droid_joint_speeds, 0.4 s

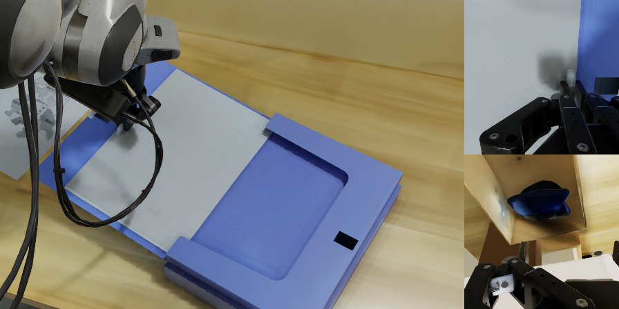R joints -4 -62 -8 -162 -3 126 -7, 347 -361 376, 45 2 -89, -1 100 1, 87. L joints -44 10 58 -148 -8 153 20, 430 437 78, -1 8 -100, -2 100 8, 9. Camera -78 -110 954, 50 33 -80, 55 -83 0

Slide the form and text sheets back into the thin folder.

[0.00, 0.00, 0.00, 0.00, 0.00, 0.00, 0.00, 0.00, -0.05, -0.01, -0.01, -0.01, 0.02, 0.01, -0.07, 1.00]
